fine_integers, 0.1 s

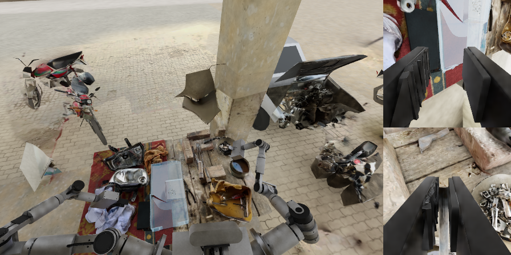R 600 -240 146, 29 59 -75, 93 -34 9, 9. L 255 468 187, 7 -64 -77, 6 -76 64, 30. Camera -122 73 1206, 70 -4 -72, -7 -100 -1
60005,-23986,14628,-21591,-15635,-8899,867,25505,46780,18706,24420,1021,564,2955

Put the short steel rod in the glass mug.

60318,-24735,15030,-21447,-15242,-9387,520,25513,46786,18704,24423,1020,567,2886
